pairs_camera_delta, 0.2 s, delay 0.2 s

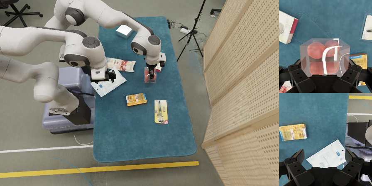R -211 -69 955, -2 45 89, -100 7 -6, 85. L 80 -147 1154, 0 44 90, 7 89 -44, 80. Camera 1125, 0 -45 -89

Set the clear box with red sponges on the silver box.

L: position x=+21 y=-107 z=+53 rotation rx=-0.1 ry=-3.8 rz=-7.4 grip=-40
